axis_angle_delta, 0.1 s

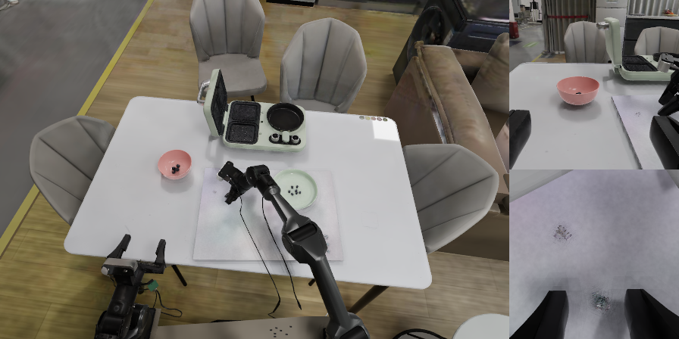R 469 81 36, 19 44 -88, 91 -42 -1, 38. L 183 288 193, 100 -3 -7, -3 -100 -2, 84. Camera -99 -29 1029, 56 3 -83, 9 -100 3

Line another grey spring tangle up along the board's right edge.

right position: 0.2 0.3 0.0; rotation: 0.25 -0.15 0.95 17.9; gripper: 3.8
left position: 0.0 0.0 0.0; gripper: 8.4
